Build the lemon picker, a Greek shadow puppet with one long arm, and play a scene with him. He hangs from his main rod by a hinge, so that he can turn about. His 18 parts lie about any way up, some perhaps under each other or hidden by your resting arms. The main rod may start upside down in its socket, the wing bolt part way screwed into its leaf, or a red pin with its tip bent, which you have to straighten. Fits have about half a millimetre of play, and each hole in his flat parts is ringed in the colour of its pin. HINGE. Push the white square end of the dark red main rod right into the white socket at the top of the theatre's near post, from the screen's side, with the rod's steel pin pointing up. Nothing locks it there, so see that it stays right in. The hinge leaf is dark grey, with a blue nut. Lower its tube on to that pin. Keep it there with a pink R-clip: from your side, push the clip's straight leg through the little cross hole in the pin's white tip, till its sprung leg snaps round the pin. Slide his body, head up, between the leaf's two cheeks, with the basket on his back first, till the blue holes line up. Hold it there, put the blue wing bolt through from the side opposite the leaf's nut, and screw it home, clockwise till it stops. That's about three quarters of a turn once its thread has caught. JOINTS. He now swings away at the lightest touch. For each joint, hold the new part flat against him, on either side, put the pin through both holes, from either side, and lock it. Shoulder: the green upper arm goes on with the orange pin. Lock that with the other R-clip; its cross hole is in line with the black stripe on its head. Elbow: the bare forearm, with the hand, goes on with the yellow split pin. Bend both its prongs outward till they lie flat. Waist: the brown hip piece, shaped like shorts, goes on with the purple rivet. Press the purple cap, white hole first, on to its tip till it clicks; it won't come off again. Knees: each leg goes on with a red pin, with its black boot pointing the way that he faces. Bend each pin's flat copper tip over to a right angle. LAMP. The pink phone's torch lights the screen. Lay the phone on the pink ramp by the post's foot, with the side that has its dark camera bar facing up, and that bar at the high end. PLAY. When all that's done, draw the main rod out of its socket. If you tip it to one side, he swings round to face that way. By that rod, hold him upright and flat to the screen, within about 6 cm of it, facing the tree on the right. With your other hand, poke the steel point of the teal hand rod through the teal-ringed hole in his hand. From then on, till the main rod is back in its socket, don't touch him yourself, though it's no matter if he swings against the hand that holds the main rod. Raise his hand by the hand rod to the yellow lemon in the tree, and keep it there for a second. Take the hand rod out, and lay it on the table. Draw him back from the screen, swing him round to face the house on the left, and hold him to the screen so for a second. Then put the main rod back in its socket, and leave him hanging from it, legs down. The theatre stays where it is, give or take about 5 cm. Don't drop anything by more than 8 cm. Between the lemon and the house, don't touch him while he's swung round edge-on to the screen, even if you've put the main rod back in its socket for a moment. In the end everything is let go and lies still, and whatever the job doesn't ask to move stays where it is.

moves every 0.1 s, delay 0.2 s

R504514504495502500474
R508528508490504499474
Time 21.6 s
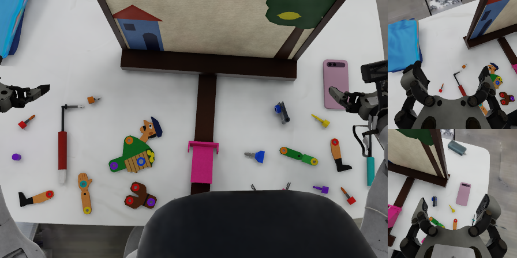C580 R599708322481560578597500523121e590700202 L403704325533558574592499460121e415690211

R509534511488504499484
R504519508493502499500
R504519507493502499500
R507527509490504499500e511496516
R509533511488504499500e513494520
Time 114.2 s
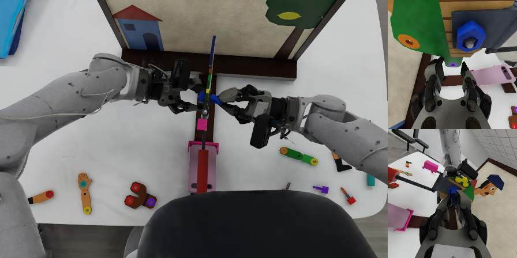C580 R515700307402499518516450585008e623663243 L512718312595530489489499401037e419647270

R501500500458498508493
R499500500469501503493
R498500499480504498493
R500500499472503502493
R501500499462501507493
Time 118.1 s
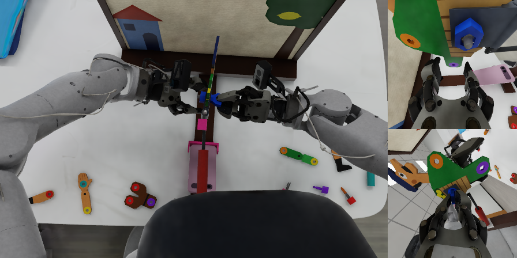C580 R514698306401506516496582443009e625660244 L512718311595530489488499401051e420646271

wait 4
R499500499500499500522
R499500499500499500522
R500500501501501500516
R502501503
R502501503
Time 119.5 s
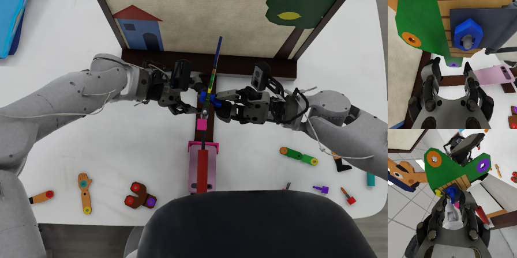C580 R513698305401505515496582443029e625660244 L512718311595530489488499401051e420646271

R519510495505492493507 L465510505499495506484
R515510498506492493500 L466514503499494507490
R512511498506492493500 L467514503499494507500
R510511497506491493500 L467515503499494507500
R509510497506491494500 L467516504499494507500
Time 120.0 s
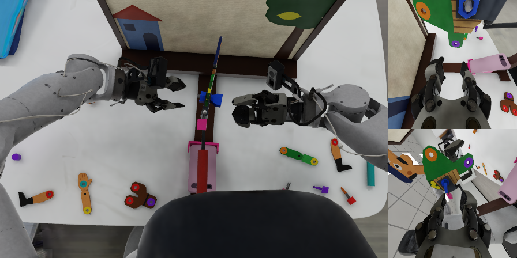C580 R524702302401514504510586450036e627656242 L496721314593537495495497400036e412643267

R506506500504495496500 L479510502499496504500
R505506499504494496500 L479510502499496504500
R507509496505491495500 L472514503499494506500
R509510497506491494500 L466517503499493507500
R506506499504495496500 L479510501499496504500
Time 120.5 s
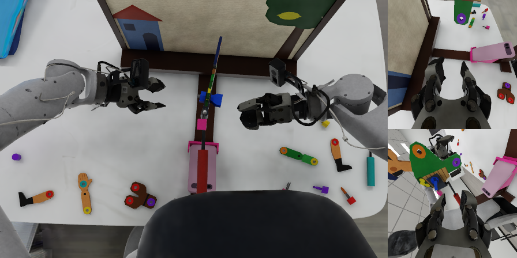C580 R529708300403524491525588461036e626655245 L482728316589546502505496400036e407641264

R505505499504495496500 L479510501499496504500
R508509496506492494500 L472514502499495506500
R509510497506491494500 L465518503499494508500
R505506499504494497500 L478511502499496505500
R505506499504494496500 L478511501499496504500
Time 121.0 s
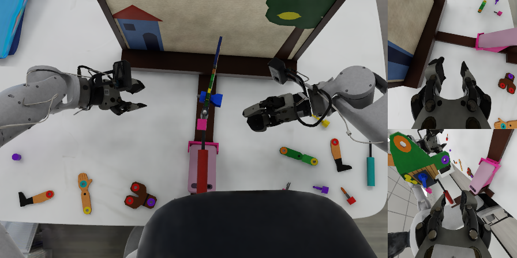C580 R533713298408535481539588473036e625654248 L468734317583555510515496401036e403640261

R508509496505492494500 L472515502499494506500
R509509497506491494500 L464518503498493508500
R505506498504494496500 L478511501499496504500
R505506499504495496500 L478511501499496504500e494505493
R508509497506492495500 L471515501499494506500
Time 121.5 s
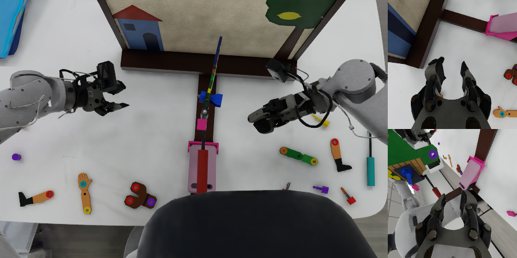C580 R537717296415544473549586486036e623653251 L455741319576563516524496403036e400641258

R509510496506491494500 L466516504499493507500
R505506498503494496500 L479510502499496504500
R505506498504494496500 L479511501499496504500
R508509497506492494500 L472515501499495506500
R508509496506491494500 L465518502499494508500
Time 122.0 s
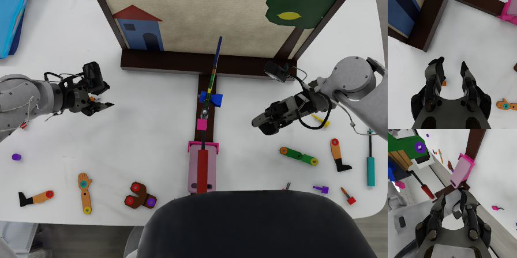C580 R541722294423554467558582500036e622651253 L443747321568570522533497406036e398643256

R504505497504494497500 L477512501499496505500
R504506497503494496500 L478512500499495504500
R508509496505491494500 L472515502498494506500
R508509496506490494500 L466517502498494508500
R504505497504494496500 L479511501499496505500e499508496
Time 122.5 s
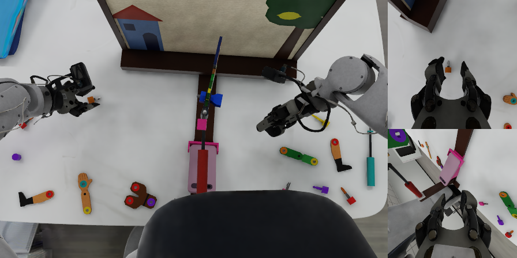C580 R546727292433564463564575514036e621650254 L429754322558577526542500409036e398645255

R506508495505492495500 L493505498e498505496
R512514494508487492500
R514516493509485490500
R513516494509486490500
R512516493509486491500e498490505
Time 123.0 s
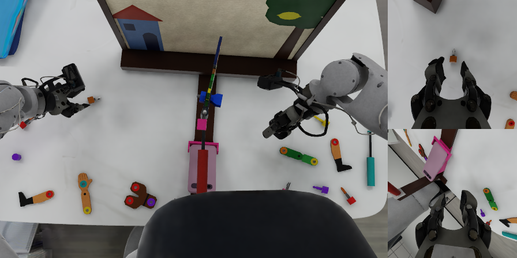C580 R552734290450577460569563535036e620648256 L422757322552580528546501411036e398647254

R513516493509485491500e498490505
R514515493509485490500
R513515493509486490500
R513516493509486490500
R513516492509485490500
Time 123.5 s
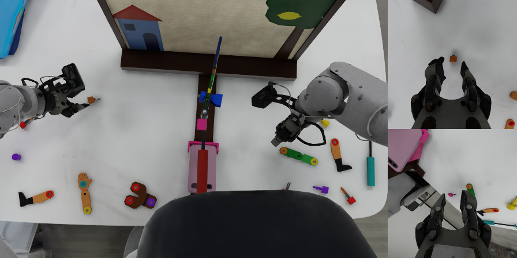C580 R561743287475590465566542562036e619645257 L422757323552580528546501411036e398647254

R513516492509485490500
R512516492508485491500
R511515493507487492500
R509513493507489493500
R507510494505491494500
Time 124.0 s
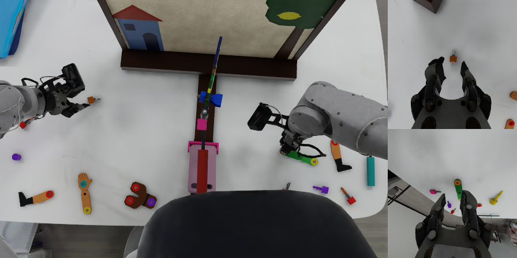C580 R569751285498597477554520582036e619644258 L422757322553580528546501411036e398647254

R503505495502495497500
R502504497502496497500
R504505498503495497500
R503506496503495497500
R503506496502496497500
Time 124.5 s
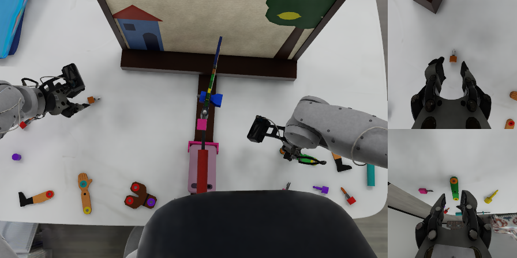C580 R573756283511598487543507590036e618644258 L422757322552580528546501411036e398647254

R503506495502495497500
R503506496502495497500
R501504496501497499500
R499502498
hold
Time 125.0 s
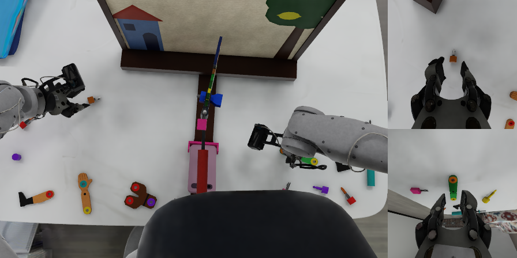C580 R576759282517598493537501593036e618645259 L422757322552580528546501411036e398647254

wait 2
R501507499 L503508501500504499500
R503512499 L506515502500506499500
R504513498 L506517503500506501500
R502511499 L503514500500503501500
R501509499 L500511500
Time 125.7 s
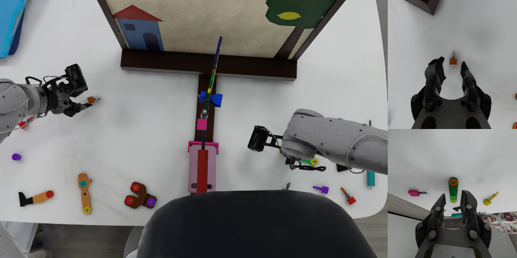C580 R576762282517598493536500593036e617646259 L424760323555580525541501409036e402651256

R501508500 L500510499
R500506500 L501506500
R500506500 L501504500
R500507500 L500503501
R500507499 L500502500
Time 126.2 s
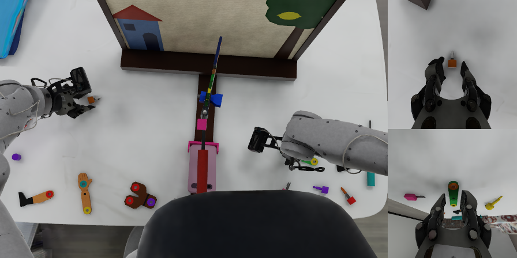C580 R577766282517598493536500593036e616649259 L424765323555580524539501408036e406656257

R500505500 L500501500500501500464
R500504500 L500500500500501500464
R500502500500500499464 L500501500500500500478
R499501500500500499464 L500501500500500500482
R500501500500500500477 L500501500500500500482
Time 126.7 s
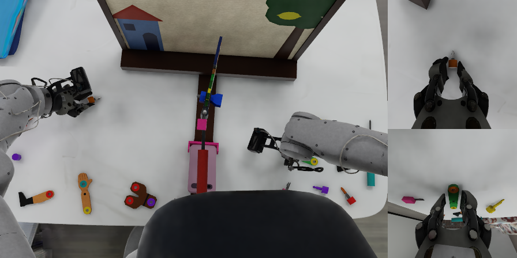C580 R577768282517598493536500593029e615650260 L424766323555580524539501408020e407657257

R500501500500500500478 L500500500500500500482
R500501500500500500478
R500501500500500500478
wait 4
R500487500
R500472501
R491467510503499507490
R482470518505499514490
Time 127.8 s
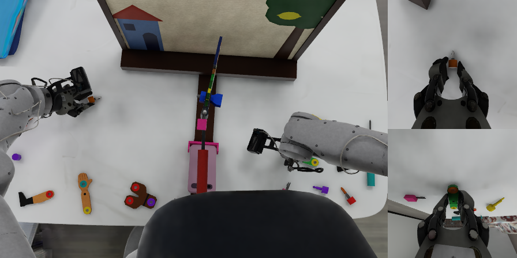C580 R577765281518598492535501594022e616649259 L424766323555580524539501408020e407657258

R488481513504500511490
R487483514504500512490
R479480517505499516490
R487484515504500510490
R488485513504500510490
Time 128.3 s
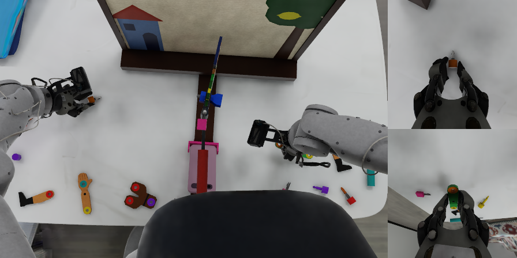C580 R569754287497600498533502594022e623642254 L424766323555580524539501408020e407657258

R480480516505499516490
R487485514504500511490
R488485514504500510490
R480480517505499516490
R488486513504500510490e506503491
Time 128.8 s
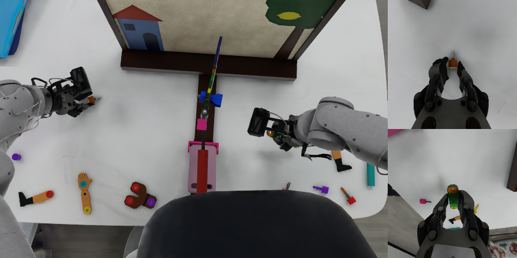C580 R561747293478597505532503595022e627641250 L424766323555580524539501408020e407657258

R490487514504501510490 L501485500
R480482515505499516490 L501470500
R483481517505500515490 L513465505502503498490
R487484515504500512490 L524470506504505497490
R486486513504499512490 L531474504504507496490
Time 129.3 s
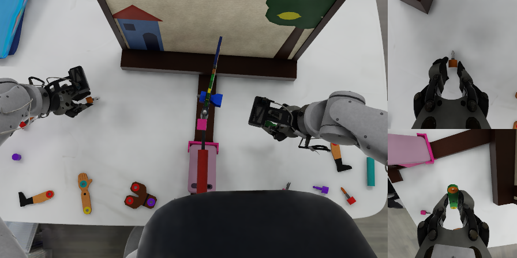C580 R551739300454588511529503596022e630641246 L424761322555581523539500408020e402651257

R492492509502500507490 L518483503502504497490
R493492508501500506490 L518484505502504498490
R488488510503499510490 L525481504503505498490
R485486513504499512490 L532476505504507496490
R491492508502500507490 L522482504503505497490
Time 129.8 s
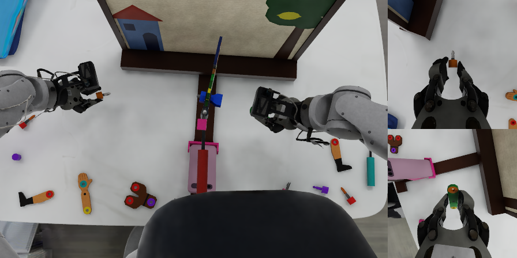C580 R545732305438577515528504596022e630642245 L435751323560578521530503405020e399643256

R491491508502500507490 L521483505503504497490
R486487511503499510490 L527480504504506497490
R485486513504499511490 L532476506504507497490
R490491508503500508490 L522482505503504497490
R490492508502500508490 L523483505503505497490
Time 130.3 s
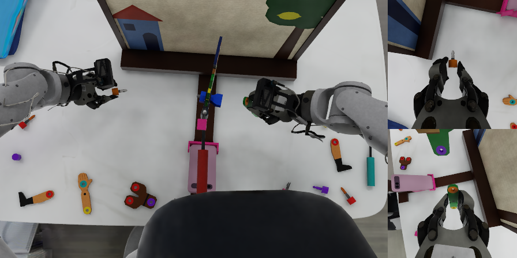C580 R537725311424562518526503597022e629644247 L450741324566573518519507402020e399638258

R487488510503499510490 L528480504503506497490
R485486512503499511490 L534475505504507496490
R490491508502499507490 L523482504503505497490
R490492508502499507490 L522483504503505498490
R486487511503499510490 L528480504503506497490
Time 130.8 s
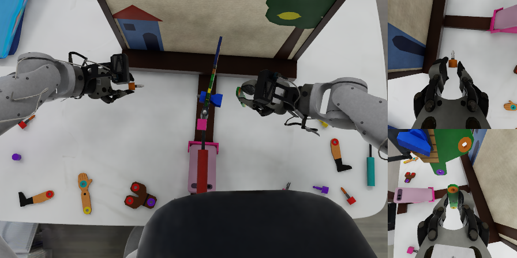C580 R531719315414547520524503597022e626647249 L462732325571569514510511401020e400635260

R484487512504499511490 L535476504504507496490
R489491508502499508490 L523483503503505497490
R490492507502499508490 L522483504503505497490
R487488511503500510490 L527480504503506497490
R484487512503500511490 L534475505504507497490e508499506
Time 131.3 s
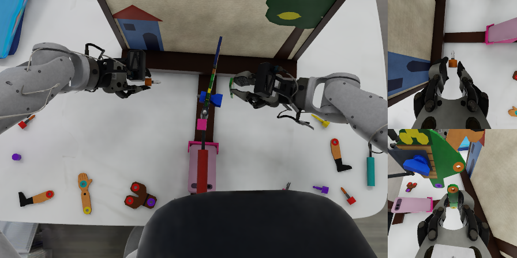C580 R525714320408532521522502597022e622651252 L474724325574566510501515401020e403633262

R488491508502499508490 L524482503503505497490e505501504
R495497503 L524482503503505496490
L527481502503506497490
L531477504504507497490
L523482504503505497490
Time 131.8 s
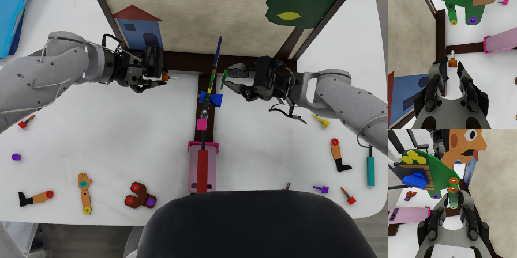C580 R520709323404519521522501598022e618654255 L485717326578563506492519402020e406633265

L518486503502504498490
L517487503502504498490
L517486504502504498490
L513488504502502498490
L511490503502502498490
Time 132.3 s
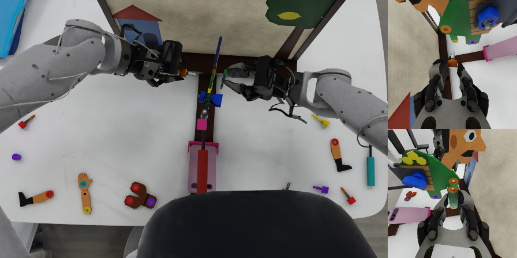C580 R520709323404519521522501598022e618654255 L498709326580559501483524404020e411631268

L510491502
L509492502
L507492503501501499490
L508493502501502499490
L508493503502502499490
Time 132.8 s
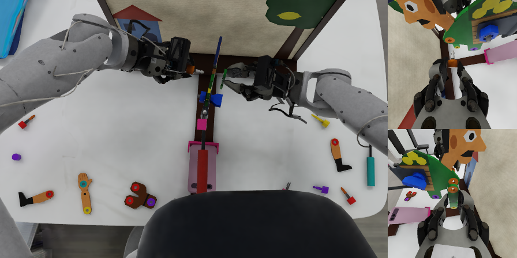C580 R520709323404519521522501598022e618654255 L502706327581558499481526405020e413630270

L506493502e506493503
L503495502e504493503
L500498501
L501498501
L501498502
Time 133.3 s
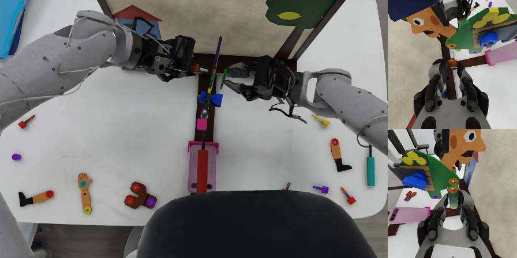C580 R520709323404519521522501598022e618654255 L504704327582558499479527406020e415628271

L501498501
L501499501
hold
R496501501 L502499501
R493501502 L503499500
R493501502499501501490 L503499500500500499490
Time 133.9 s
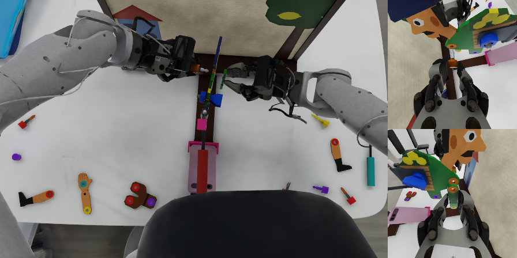C580 R520709324404519521522501598022e618654255 L505704327582558498479527406019e415628271

R494501502 L504499500
R494502502 L505500500
R493501502 L503500499
R494500502
R497500501 Le504497502
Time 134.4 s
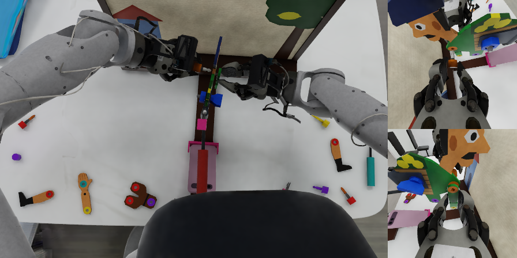C580 R516710324404518521522502597022e616655256 L506703327582557499479528406019e416628271

Le504497502
hold
hold
hold
hold
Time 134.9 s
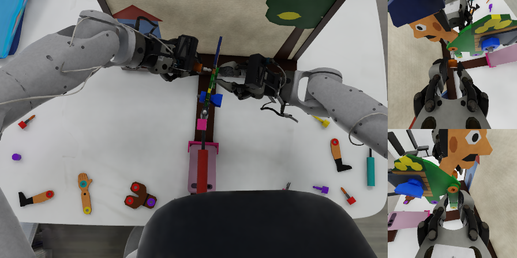C580 R515710324404518521522502597022e616655257 L506703327582557499479528406019e416628271

R500500501 L502501500499501499490
L505501499
L505502500508500498490
L505501499516500497490
L503500497517500496490
L504499498517500495490
L504500497502500499490
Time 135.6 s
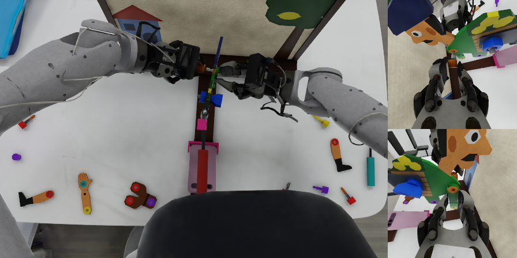C580 R515710325404519522522502597022e616655257 L508703327584554506480542412019e415628271

L504500497486500503490
L504499498483501504490
L504500499483501504490
L506500499490501502490e511504505
L508500498e505504502
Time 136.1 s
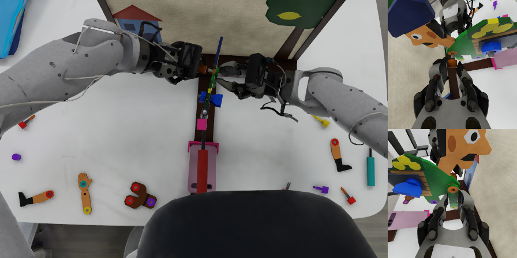C580 R515710325404519522522502597022e616655257 L509703327583555501479533408019e415628271

L507500498
L508500498
L508500497
L508500498
L505500498
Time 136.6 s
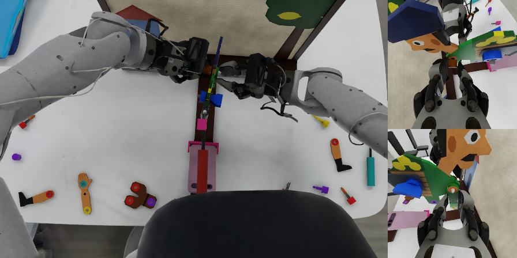C580 R515710325404519522522502597022e616655257 L512703326583556497478528406019e419629273

L502500499
hold
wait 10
R500500501500500500514
R500500500500500500514
R500500500500500500511
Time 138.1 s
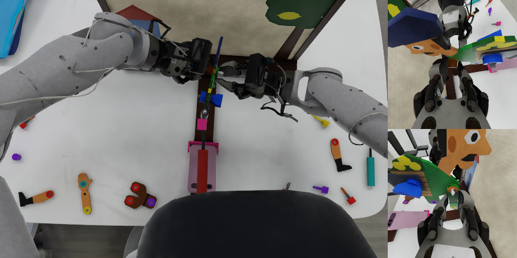C580 R515710325404519522522502597023e616655257 L513704326583556497478528406019e419629273

hold
hold
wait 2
R512498496
R525497492
R531507487503495494505
